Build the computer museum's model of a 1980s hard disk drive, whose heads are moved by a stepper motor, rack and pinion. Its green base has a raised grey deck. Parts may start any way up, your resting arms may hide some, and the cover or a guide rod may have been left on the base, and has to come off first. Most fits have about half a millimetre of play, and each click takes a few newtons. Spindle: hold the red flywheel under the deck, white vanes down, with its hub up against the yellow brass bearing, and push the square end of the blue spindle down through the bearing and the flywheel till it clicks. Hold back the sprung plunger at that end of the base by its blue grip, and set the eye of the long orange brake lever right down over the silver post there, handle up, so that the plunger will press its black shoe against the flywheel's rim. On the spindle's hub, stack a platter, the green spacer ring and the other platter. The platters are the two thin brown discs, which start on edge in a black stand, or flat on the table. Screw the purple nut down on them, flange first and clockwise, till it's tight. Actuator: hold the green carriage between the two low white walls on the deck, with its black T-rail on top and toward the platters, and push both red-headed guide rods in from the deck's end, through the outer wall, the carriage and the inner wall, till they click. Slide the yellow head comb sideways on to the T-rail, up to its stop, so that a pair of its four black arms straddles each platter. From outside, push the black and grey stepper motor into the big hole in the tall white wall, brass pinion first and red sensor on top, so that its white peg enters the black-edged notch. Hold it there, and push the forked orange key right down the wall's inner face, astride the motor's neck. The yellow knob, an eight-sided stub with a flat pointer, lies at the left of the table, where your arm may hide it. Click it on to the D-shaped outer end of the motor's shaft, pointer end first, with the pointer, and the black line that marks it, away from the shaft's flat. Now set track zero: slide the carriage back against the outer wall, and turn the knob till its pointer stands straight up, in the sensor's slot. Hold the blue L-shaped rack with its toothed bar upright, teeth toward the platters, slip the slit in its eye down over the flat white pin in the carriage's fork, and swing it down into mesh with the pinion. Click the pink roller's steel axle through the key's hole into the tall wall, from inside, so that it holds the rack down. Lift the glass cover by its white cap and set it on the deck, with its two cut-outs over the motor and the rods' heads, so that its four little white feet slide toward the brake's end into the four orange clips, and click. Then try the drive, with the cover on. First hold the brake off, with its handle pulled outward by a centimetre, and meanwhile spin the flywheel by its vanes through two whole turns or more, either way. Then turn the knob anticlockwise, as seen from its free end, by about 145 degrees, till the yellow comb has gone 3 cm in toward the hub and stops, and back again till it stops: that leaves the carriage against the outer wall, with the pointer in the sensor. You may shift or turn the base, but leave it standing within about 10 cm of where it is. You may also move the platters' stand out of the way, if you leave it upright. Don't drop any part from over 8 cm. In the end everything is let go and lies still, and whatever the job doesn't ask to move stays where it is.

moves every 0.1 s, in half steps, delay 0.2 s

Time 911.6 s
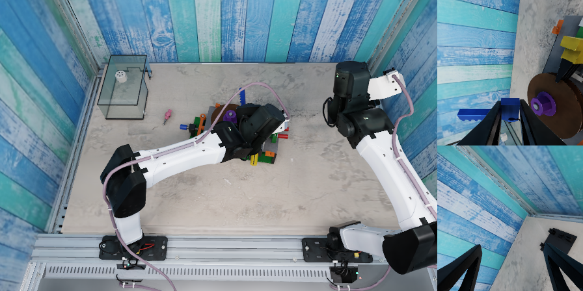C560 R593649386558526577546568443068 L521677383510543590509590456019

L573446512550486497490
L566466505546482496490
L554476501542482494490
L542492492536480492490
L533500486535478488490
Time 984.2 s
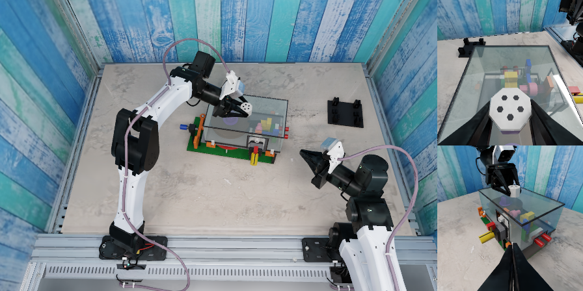C560 R552686350431519570571501570000 L518691390589541482481498402037

L500544500493494516490
L498542502493494514490
L498542502493494514490
L496542504493490514490
L494544506493486516490
L490548501491486516490
L484548497489488517490
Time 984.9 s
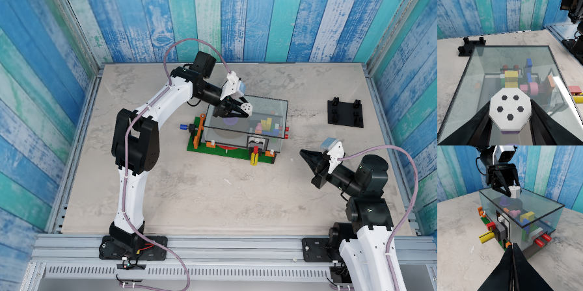C560 R552686350431519570571501570000 L519691390589542482481499402037

L484548497489490517490
L480548497491492518490
L476550499491494520490
L476548503491494520490
L476546505491494518490
L480546505491494518490
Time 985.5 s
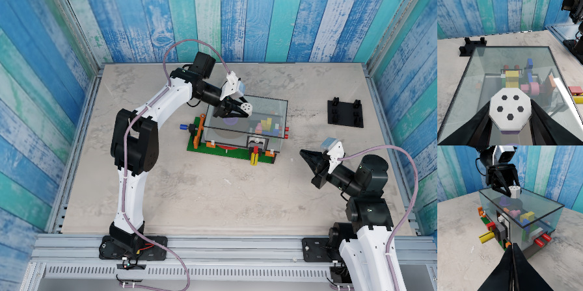C560 R552686350431519570571501570000 L518691390589542483482499402037

L484546503491494518490
L486546503491494518490
L486546503491492518490
L486546503491492518490
L486546503491492518490
